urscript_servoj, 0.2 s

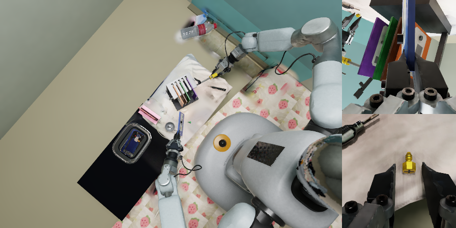R joints -10 30 -75 63 44 28 -37, 379 -300 11, 17 69 -71, 97 -24 0, 22. L joints 62 -27 13 -105 132 -4 -23, 333 104 138, 36 -79 -50, 80 54 -26, 5. Camera 347 147 1286, 7 -8 -99, -78 -63 0
servoj([-0.1728, 0.5217, -1.3135, 1.0968, 0.7754, 0.4888, -0.6490]) # right
rq_move(195) # right
servoj([1.0858, -0.4739, 0.2183, -1.8318, 2.3078, -0.0709, -0.4023]) # left
rq_move(241) # left

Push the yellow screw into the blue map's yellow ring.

servoj([-0.1756, 0.5171, -1.3128, 1.1025, 0.7765, 0.4862, -0.6423]) # right
rq_move(213) # right
rq_move(255) # left
